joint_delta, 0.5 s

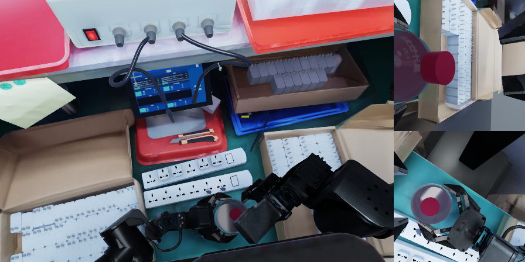R joints -42 -55 81 -155 28 61 82, 196 -98 251, -13 22 -97, 84 54 1, 55. L joints 3 40 -55 -109 7 2 -34, 190 -57 126, -2 -93 -36, -100 2 0, 90. Camera 167 51 918, 35 -5 -94, -14 -99 0

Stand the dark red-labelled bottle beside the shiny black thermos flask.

R668145200569079157244501 L499572553249572692516459
